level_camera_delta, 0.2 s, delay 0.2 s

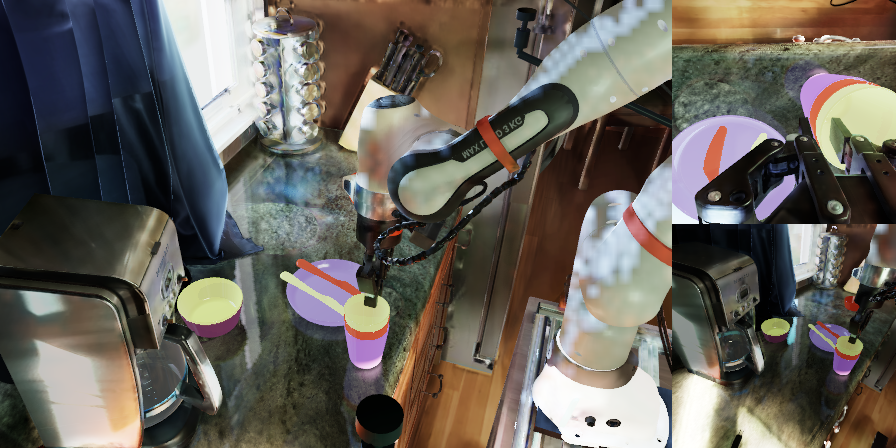R 64 716 777, -4 99 -12, -37 -12 -92, 23. Camera 835, 0 59 81, 100 0 0

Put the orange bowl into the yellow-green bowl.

R501498500500500501501
